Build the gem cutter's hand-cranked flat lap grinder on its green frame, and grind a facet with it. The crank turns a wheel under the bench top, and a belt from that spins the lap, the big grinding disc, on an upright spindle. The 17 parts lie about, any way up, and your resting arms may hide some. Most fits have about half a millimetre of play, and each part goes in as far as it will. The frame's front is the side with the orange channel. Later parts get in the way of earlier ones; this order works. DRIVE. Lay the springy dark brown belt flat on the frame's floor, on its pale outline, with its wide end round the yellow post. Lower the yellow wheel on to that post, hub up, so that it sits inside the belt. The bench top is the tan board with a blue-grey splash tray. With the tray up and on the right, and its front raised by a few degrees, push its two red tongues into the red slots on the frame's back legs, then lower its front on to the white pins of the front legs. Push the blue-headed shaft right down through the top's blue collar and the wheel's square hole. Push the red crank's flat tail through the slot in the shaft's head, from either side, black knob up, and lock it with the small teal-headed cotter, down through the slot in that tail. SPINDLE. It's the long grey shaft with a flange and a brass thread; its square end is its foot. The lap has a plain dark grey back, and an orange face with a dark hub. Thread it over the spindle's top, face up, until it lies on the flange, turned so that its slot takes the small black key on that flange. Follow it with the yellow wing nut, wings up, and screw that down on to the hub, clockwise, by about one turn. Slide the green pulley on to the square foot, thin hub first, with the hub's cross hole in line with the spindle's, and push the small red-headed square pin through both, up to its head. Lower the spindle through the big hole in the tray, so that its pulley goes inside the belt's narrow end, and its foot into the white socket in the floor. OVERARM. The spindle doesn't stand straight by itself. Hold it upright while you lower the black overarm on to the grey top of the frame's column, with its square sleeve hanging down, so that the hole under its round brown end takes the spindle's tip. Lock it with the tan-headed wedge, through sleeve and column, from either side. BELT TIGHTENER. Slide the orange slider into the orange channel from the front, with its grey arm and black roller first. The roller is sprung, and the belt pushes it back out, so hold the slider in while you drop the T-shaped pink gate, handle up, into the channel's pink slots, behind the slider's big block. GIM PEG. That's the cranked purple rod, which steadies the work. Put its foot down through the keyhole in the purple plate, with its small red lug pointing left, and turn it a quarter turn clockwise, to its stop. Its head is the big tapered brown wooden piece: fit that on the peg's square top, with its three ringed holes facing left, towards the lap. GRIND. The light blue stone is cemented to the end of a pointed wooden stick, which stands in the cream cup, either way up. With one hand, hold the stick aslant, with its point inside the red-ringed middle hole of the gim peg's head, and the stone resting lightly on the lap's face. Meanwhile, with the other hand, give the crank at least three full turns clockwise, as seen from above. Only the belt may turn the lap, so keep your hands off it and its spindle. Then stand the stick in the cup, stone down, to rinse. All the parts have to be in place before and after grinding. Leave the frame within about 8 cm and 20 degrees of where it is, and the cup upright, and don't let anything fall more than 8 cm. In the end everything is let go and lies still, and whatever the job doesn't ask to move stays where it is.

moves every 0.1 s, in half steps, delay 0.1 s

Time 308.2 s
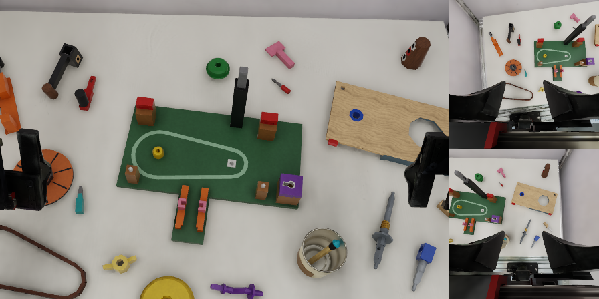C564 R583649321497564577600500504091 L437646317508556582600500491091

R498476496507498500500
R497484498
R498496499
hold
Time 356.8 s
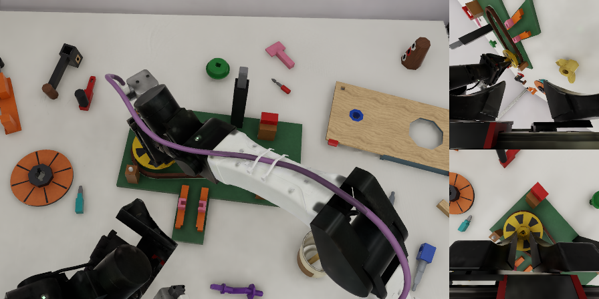C564 R475705358457575550576500565028 L466694313531567567453572450091

L503498499
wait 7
R503504502
R505510503
R507512504497502501490
R505510503
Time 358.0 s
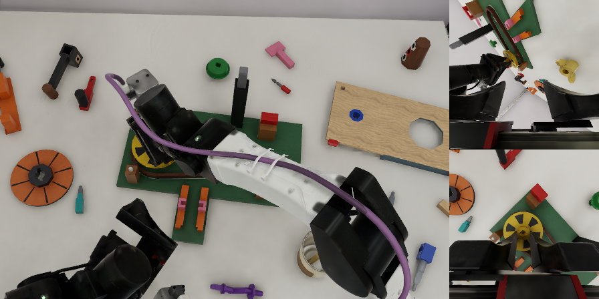C564 R475705358457575550576499565028 L466694313531567568453572450091

R501506503
R498504503
R498504503
R498504503
R498504503
R498504503
hold
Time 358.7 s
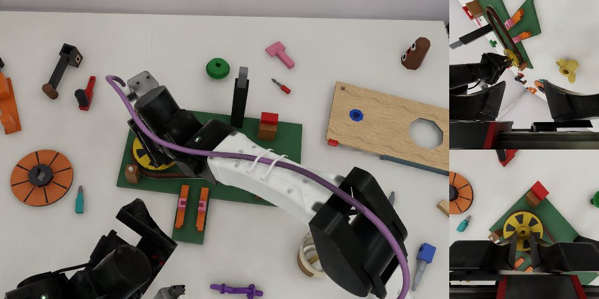C564 R476706358458576550576500565028 L466694313531567568453572450091

hold
R496494502
R497494501
R497496501
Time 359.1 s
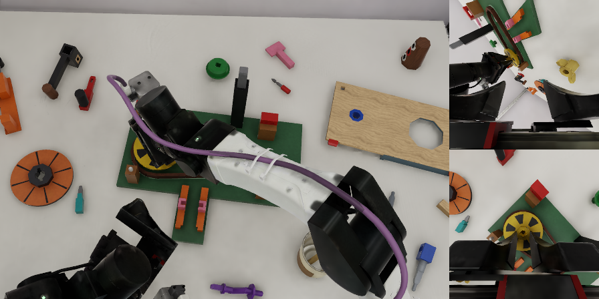C564 R476707358458576550576500565028 L466694313531567568453573450091

R497496501
R497496501
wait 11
R497502498
R495508497
R494510498
R496516499
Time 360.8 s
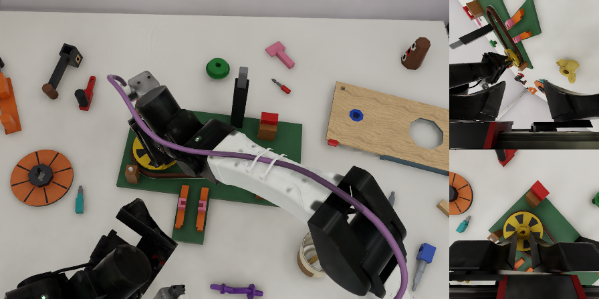C564 R475707358457575550576501565028 L466694313531567568453573450091

R498522499
R500524500
R501526498
R504532498
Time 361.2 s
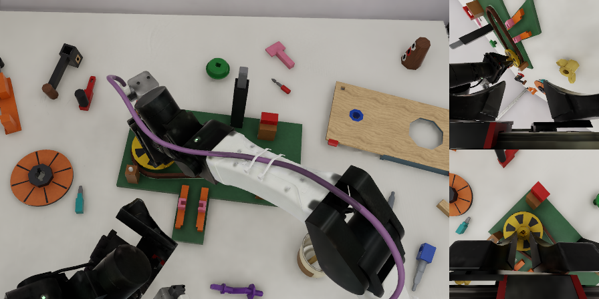C564 R475708359457575550576501565028 L466694313531567568453573450091

R502536497
R504534498
R502534497
R504534498
R502534497
R502534497
R502534497
R504534498
R504534498
R502532497
R502528497
R502528497
R504528498
R504528498
R504528498
R502528497
R502528497
R502528497
R504528498
R501508498
R500486500
R500480500
R502474501
R504484498
R510498492
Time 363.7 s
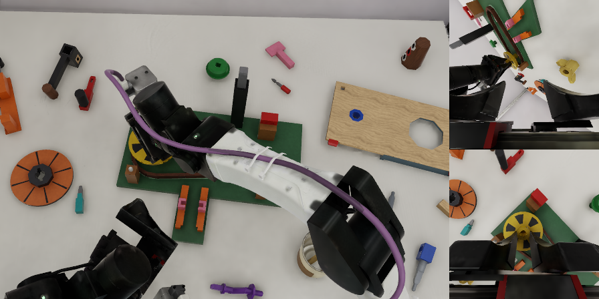C564 R474704360455573551576501565028 L466694313531567568453573450091

R511502491
R510502492
R508502491
R507500493
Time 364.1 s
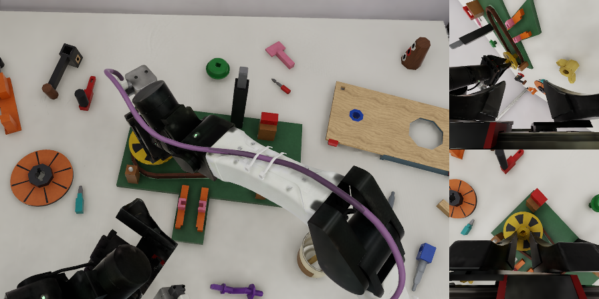C564 R474705360456574551576501565028 L466694313531567568453573450091

R508500496
R505498496
R503494499
R500494500
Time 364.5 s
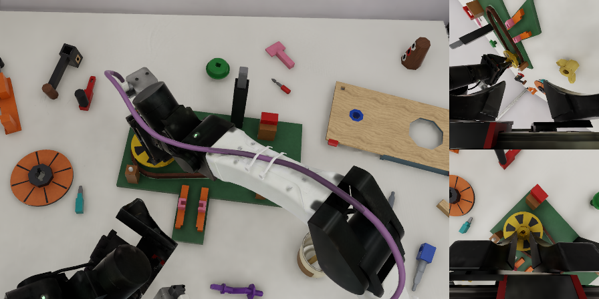C564 R475706359458576549576501565028 L466694313531567568453573450091

R499492502
R499492502
R499492502
R499492502
R499492502
R499492502
R499494502
R500494500
R500494500
R498494499
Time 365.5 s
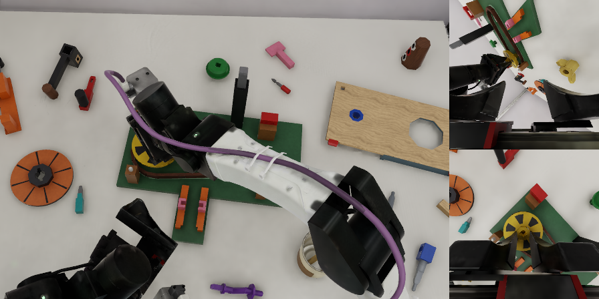C564 R475705359458576550576500564028 L466694313531567568453573450091

R498494499
R499494502
R500494500
R500494500
R498496499
R499500497502498501490
R501506496
R502510497
R503510495
R503510495
R503510495
R503510495
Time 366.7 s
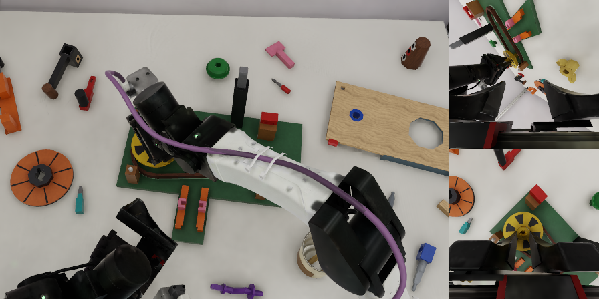C564 R475705359457575550577500564028 L466694313531567568453573450091

R503510495
R503510495
R501506496
hold
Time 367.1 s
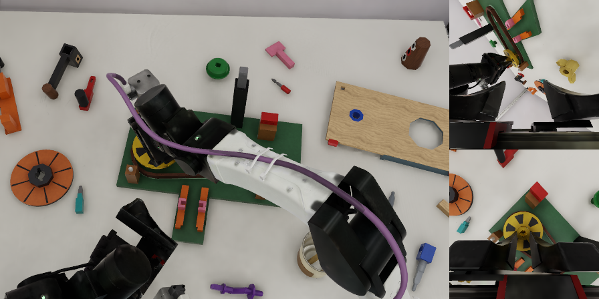C564 R476707359458576550576500564028 L466694313531567568453573450091

hold
hold
hold
hold
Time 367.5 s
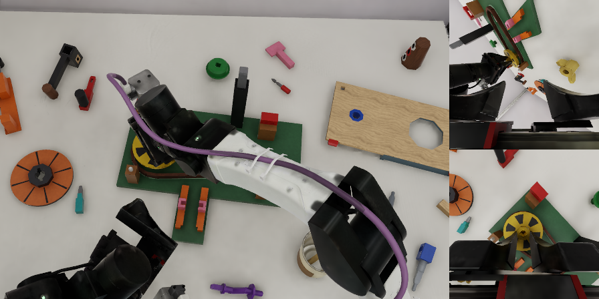C564 R475706359457575550577500564028 L466694313531567568453573450091

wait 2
R501506498
R501510498
R500514500498500499490
R497512501
R497510501
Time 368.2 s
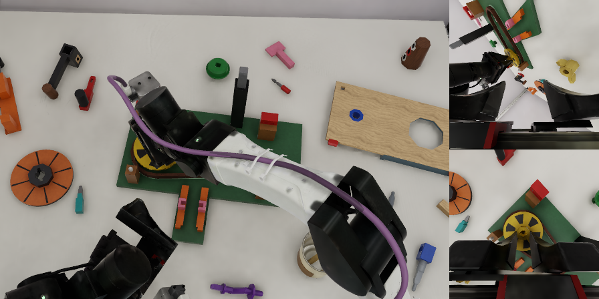C564 R476707358458576550576500565028 L466694313531567568453573450091

R497510501
R497510501
R497510501
R500510500
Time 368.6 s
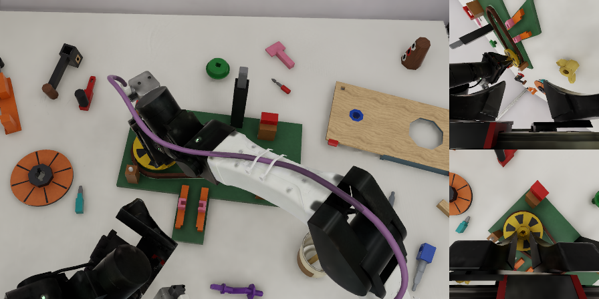C564 R476707358457575550576500565028 L466694313531567568453573450091

R500510500
R498510499
R500510500
R500510500
R500510500
R500510500
R500510500
R500508500
R500508500
R500508500
R500508500
R500508500
R500508500
R500508500
R500506500
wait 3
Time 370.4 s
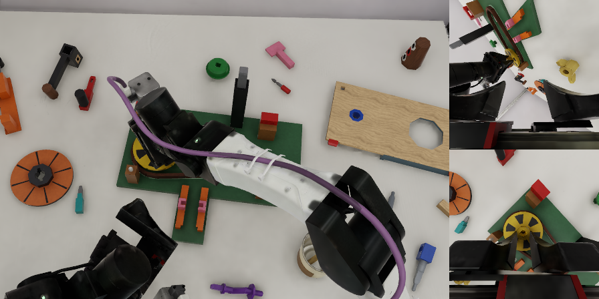C564 R475708358457575550576500565028 L466694313531567568453573450091

R500504500
R500506500502498501490
R500512500
R500518500
R503518499
R502520501
R502522501
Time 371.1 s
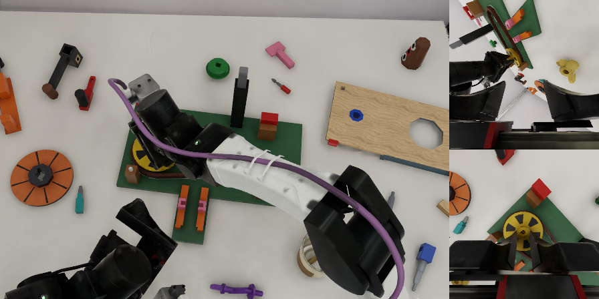C564 R475710358457575550576500565028 L466694313531567568453573450091

R502518501
R502514501
R502510501
R502510501
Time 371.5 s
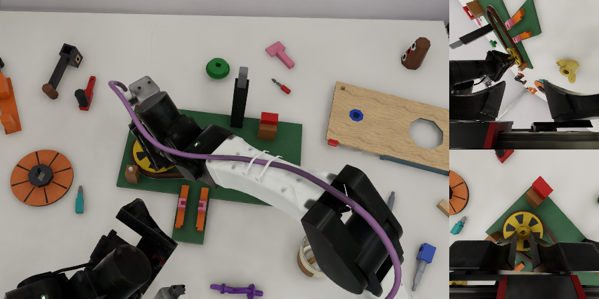C564 R475711359457575550576500565028 L466694313531567568453573450091

R502510501
R500500500
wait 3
R500500500500500500514
R500500500500500500512
R500500500500500500511
hold
R505506496
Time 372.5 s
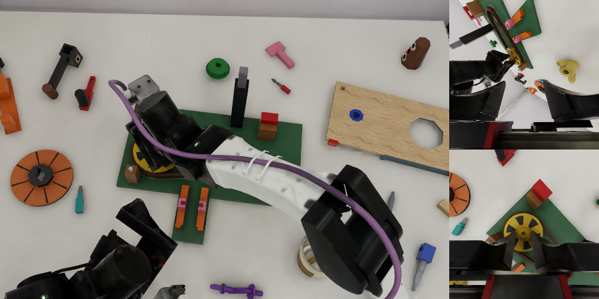C564 R475710359456574551576501565038 L466694313531567568453573450091

R505506496
R506502494
R507500493
R507500493
R507502493
R506498494
R505496496
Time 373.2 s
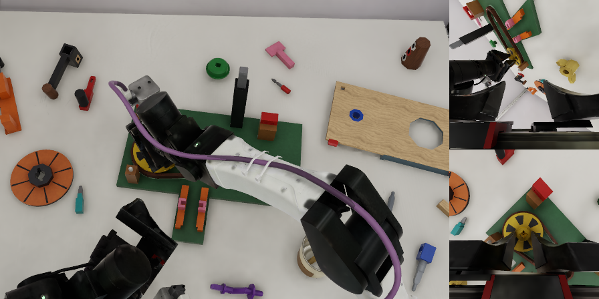C564 R475711359456574551576500565038 L466694313531567568453573450091

R505496496
R503496495
R503496495
R503496495
R503496495
R503498495
R503498495
R503498495
R503498495
R503498495
R502498497
R501498498
hold
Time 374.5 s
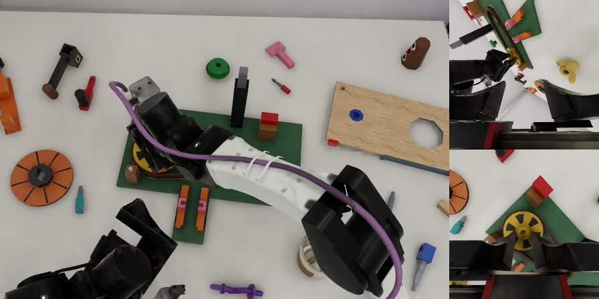C564 R475711358457575550576500565038 L466694313531567568453573450091

hold
hold
R511482488
R521466476
R546460485506502494500
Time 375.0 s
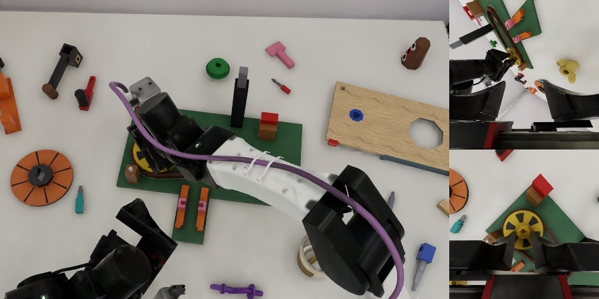C564 R477711357458576549576500565038 L466694313531567568453573450091

R562452508516502491500
R564450531523504491500
R576454548529506486500
R584458561533508483500
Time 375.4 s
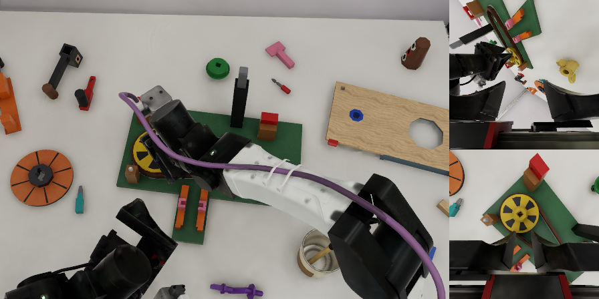C564 R486707352462578549574494567038 L466694313531567568453573450091

R591458568535510480500
R566460563531508487500
R562452563533508486500
R565450561534506484500
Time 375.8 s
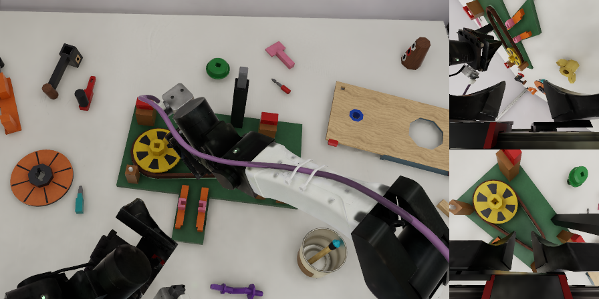C564 R499706356472578556574480565038 L466694313531567568453573450091

R581452559537508481500
R566454556532508488500
R568452557533508486500
R570452557533508483500
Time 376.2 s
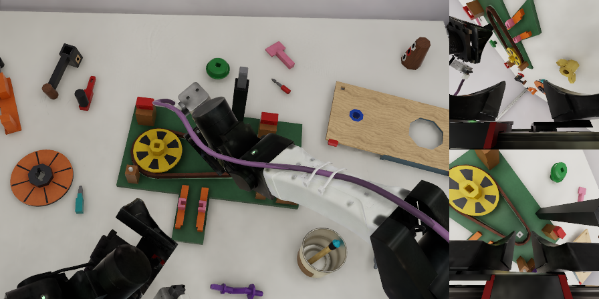C564 R509704358480576561571469563038 L466694313531567568453573450091

R585454552533508476500
R566456549530510484500
R569456548529510481500
R573458546531510479500
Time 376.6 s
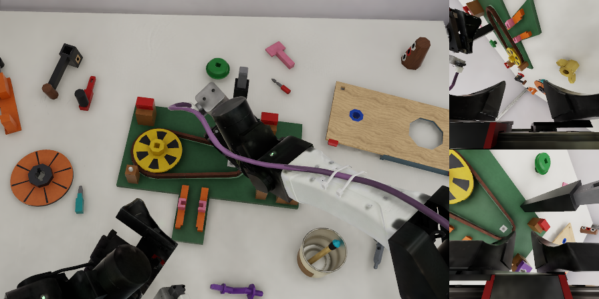C564 R520702360489574567567456560038 L466694313531567568453573450091

R587462543529510474500
R602462542529512471500
R603460540530514470500
R598462537529512471500
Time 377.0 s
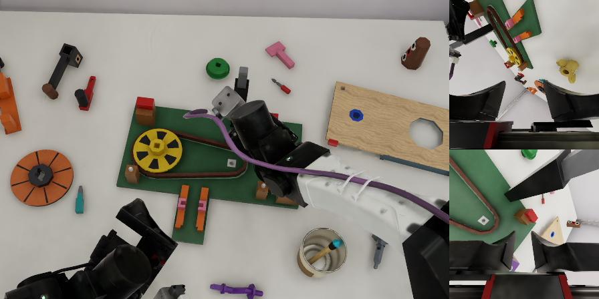C564 R533701361500571571561444556038 L466694313531567568453573450091

R596466533528514468500
R598470529527514467500
R595472527526514469500
R595476523524514468500
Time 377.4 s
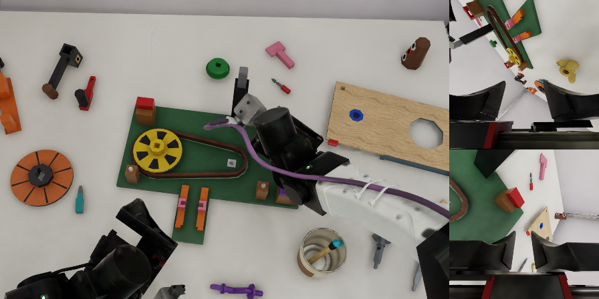C564 R549702361515566574550431551038 L466694313531567568453573450091

R595478520525516466500
R592478518524516468500
R592486513522516467500
R593488509521516468500
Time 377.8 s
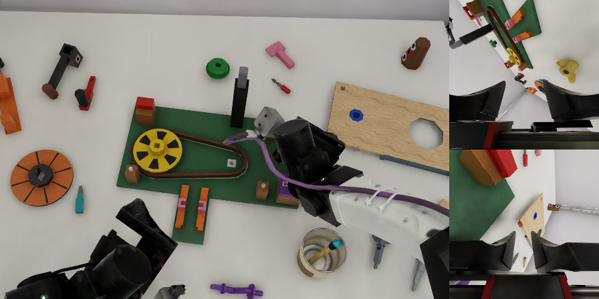C564 R562704359528561574539422549038 L466694313531567568453573450091

R588490508521516468500
R565482514520514477500
R553482518521514483500
R544486520519512486500
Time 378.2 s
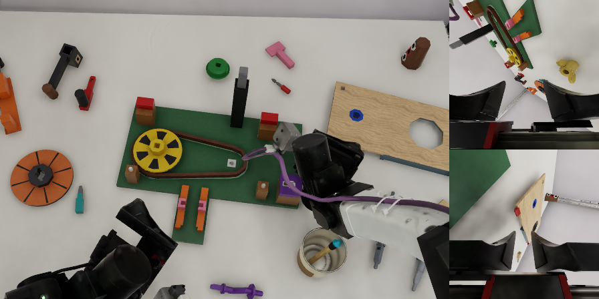C564 R573706357538555575529416546038 L466694313531567568453573450091

R544498513516512487500
R544506510512512486500
R538508511512512489500
R533508512511512491500
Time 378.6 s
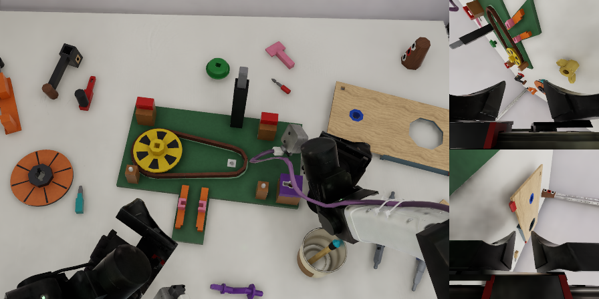C564 R577707356542551575525414544038 L466694313531567568453573450091

R530506513511512491500
R528504512511512491500
R528504512510510492500
R531506508510512492500
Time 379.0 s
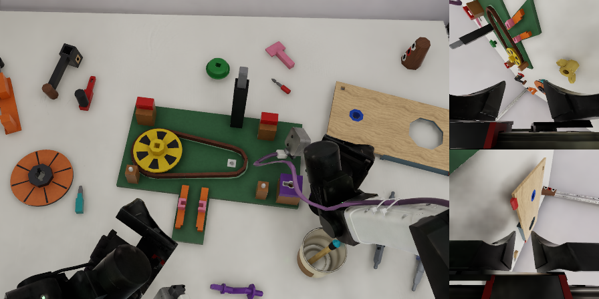C564 R579708356544549575523413544038 L466694313531567568453573450091

R527504511509510494500
R521500512511510495500
R516498513509510497500
R514498512509510497500
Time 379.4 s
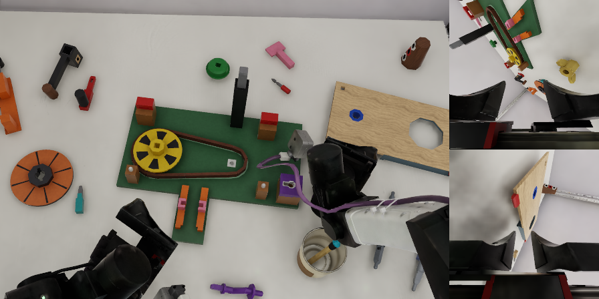C564 R581709356546548575521412543038 L466694313531567568453573450091

R514500512508510498500
R514500512508508498500
R511498512508508498500
R507490512509506501500
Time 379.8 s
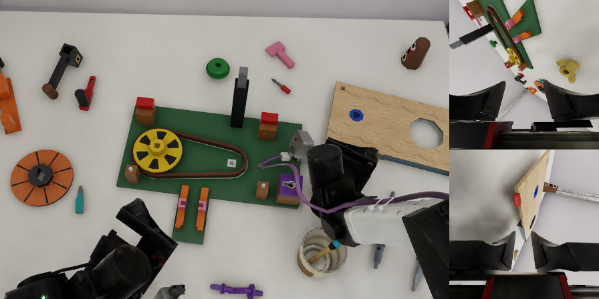C564 R583710356549547574521412542038 L466694313531567568453573450091

R501488510509504501500
R498488511506500502500
R497492508
R496496507
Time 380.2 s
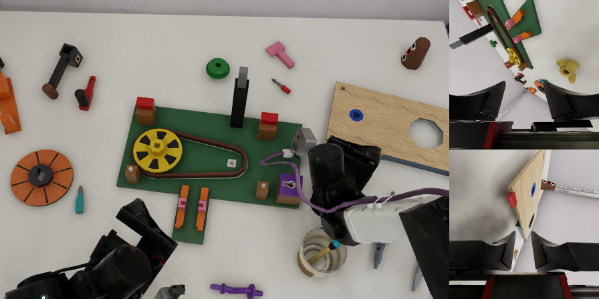C564 R583709357550545574522411539038 L466694313531567568453573450091

R497498505
R497498505
hold
hold
